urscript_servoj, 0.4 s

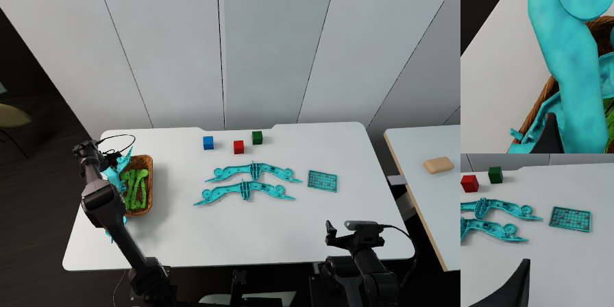R joints -4 -2 -28 -2 65 2, 107 -318 273, 84 -4 -53, -7 -100 -4, 100. L joints 30 125 -106 -3 61 -6, 437 547 151, 20 9 -98, 58 -81 4, 57. Camera -147 49 1095, 56 -2 -83, -6 -100 -2
servoj([-0.0741, -0.0362, -0.4876, -0.0299, 1.1270, 0.0412]) # right
rq_move(0) # right
servoj([0.5280, 2.1816, -1.8424, -0.0604, 1.0608, -0.0999]) # left
rq_move(109) # left

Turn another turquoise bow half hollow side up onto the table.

servoj([0.5244, 2.2051, -1.8709, -0.0598, 1.0983, -0.1736]) # left
rq_move(108) # left
